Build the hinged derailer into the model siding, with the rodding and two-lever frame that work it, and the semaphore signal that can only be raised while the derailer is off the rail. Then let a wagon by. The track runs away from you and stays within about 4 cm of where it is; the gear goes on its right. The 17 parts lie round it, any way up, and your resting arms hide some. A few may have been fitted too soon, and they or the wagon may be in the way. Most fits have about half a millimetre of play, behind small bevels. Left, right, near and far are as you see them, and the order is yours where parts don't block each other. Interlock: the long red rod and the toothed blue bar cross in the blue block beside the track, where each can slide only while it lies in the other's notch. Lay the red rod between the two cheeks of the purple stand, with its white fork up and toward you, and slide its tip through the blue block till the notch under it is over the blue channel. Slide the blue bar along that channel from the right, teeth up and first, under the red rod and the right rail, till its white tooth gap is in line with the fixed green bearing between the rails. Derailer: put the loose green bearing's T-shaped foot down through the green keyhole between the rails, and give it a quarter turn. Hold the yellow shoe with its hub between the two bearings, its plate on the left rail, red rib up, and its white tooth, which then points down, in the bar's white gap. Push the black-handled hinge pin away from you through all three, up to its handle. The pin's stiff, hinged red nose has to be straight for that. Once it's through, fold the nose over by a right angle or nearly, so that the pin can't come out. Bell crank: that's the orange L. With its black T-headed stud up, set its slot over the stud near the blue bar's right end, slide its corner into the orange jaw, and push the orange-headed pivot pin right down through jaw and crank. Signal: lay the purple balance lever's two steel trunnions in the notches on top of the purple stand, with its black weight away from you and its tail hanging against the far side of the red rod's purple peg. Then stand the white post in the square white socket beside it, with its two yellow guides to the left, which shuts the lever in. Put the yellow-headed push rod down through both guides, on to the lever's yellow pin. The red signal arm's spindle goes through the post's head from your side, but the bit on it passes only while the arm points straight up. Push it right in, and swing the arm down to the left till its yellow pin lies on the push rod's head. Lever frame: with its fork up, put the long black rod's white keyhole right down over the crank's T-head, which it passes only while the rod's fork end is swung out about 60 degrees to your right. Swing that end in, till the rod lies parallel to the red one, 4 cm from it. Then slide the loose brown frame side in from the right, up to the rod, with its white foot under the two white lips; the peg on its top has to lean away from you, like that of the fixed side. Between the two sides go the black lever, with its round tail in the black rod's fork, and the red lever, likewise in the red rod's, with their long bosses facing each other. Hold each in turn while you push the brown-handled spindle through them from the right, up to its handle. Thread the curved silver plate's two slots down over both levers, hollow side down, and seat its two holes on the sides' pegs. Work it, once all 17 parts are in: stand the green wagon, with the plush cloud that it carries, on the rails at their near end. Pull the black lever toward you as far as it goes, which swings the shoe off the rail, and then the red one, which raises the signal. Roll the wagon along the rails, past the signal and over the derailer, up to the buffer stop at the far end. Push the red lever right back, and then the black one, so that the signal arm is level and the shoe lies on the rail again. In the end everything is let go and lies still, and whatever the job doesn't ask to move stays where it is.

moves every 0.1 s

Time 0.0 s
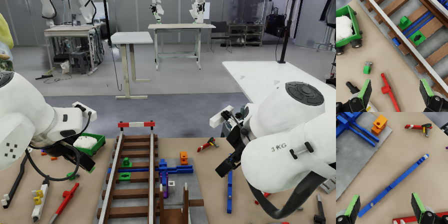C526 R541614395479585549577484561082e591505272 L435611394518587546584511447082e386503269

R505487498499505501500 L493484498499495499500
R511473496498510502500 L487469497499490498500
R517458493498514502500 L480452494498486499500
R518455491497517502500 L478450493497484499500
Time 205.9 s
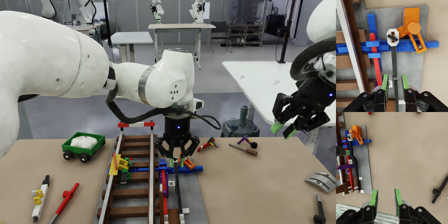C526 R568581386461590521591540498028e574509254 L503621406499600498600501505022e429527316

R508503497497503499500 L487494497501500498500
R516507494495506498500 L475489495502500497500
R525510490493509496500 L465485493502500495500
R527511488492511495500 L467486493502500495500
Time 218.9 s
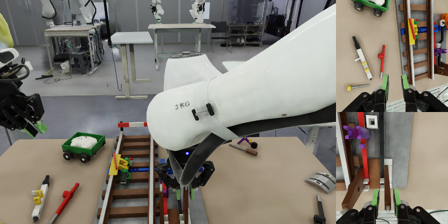C526 R507613365500600500600499506023e573507274 L413581389539590520592460499022e364508259

R501483499
R501477499
R500478498
R501489498
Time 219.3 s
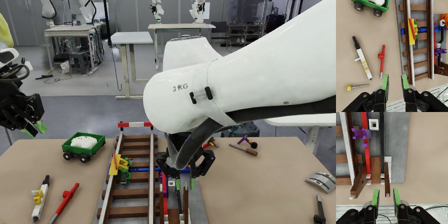C526 R507605365501600501600499505023e572507271 L413581389539590520592460499022e364508259

R501497499
R501502498
hold
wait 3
R502488500
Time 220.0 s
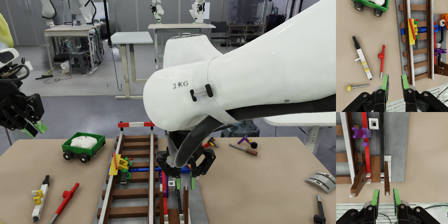C526 R507605365501600500600499506023e573507270 L413581389539590520592460499022e364508259

R503475500
R516476500499502500500
R527488500499504500500
R535504502499505501500
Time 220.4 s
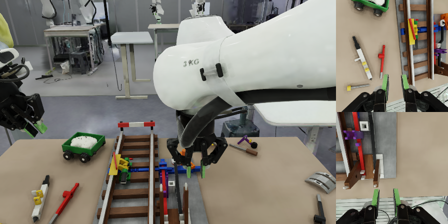C526 R515598366500600500600500501023e573507264 L413581389539590520592460499022e364508259

R533508501499504501500
R531509501500504501500
R532510502500504500500
R532510501500504500500
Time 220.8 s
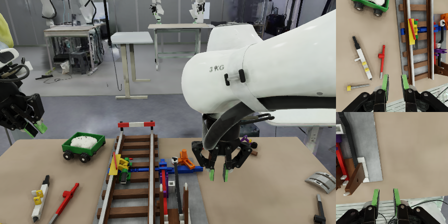C526 R529601367500600499600500495023e573508260 L413581389539590520592460499022e364508259

R531511501500504500500
R531510502500504501500
R532511502500504501500
R532510502500504500500
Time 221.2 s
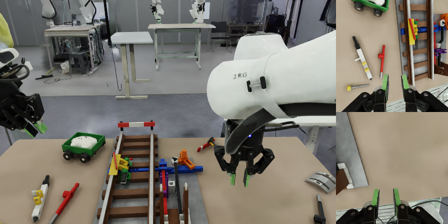C526 R542606368499600498599501488023e574508258 L413581389539590520592460499022e364508259

R532510502500504500500
R531510502499504500500
R533510503499504500500
R533511503500504500500
